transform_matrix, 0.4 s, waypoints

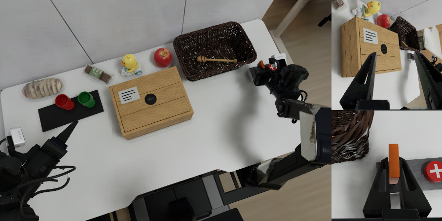R 398 -475 72, 85 -13 -51, -16 -99 -1, 10. L 319 206 295, 69 -62 -38, -9 -59 80, 45. Camera 132 9 855, 26 -9 -96, -31 -95 0
right matrix: 0.498 -0.160 0.852 0.398 -0.091 -0.987 -0.132 -0.475 0.862 -0.012 -0.506 0.072; gripper: 0.010
left matrix: 0.718 -0.088 0.691 0.319 0.521 -0.591 -0.616 0.206 0.462 0.802 -0.379 0.295; gripper: 0.045

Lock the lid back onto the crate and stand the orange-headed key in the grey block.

right matrix: 0.469 -0.167 0.867 0.400 -0.083 -0.986 -0.145 -0.476 0.880 -0.004 -0.476 0.076; gripper: 0.000
left matrix: 0.717 -0.088 0.691 0.319 0.521 -0.591 -0.616 0.206 0.463 0.802 -0.378 0.295; gripper: 0.046
